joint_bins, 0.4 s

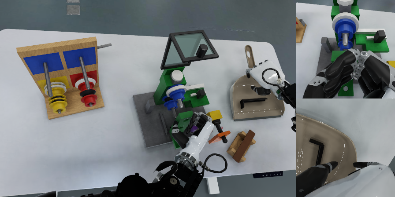R joints 51 -38 1 57 -120 -14 -16, 509 -353 95, 30 4 -95, 88 37 29, 31, tips -34 98 197, -38 153 215, -44 110 161, -64 116 153, -85 122 146. L joints -29 -3 -9 -89 -145 -38 9, 341 -47 135, 69 14 -71, 19 -98 0, 43, tips 40 101 193, 42 178 205, 46 120 151, 68 124 144, 89 128 137. Camera 146 195 762, 39 -19 -90, -7 -98 18

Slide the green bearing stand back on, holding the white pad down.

195 146 58 159 86 115 121 87 128 128 128 128 128 128 128 128 128 128 128 128 128 128 128 128 128 128 128 128 128 128 75 128 128 128 128 128 128 128 128 128 128 128 128 128 128 128
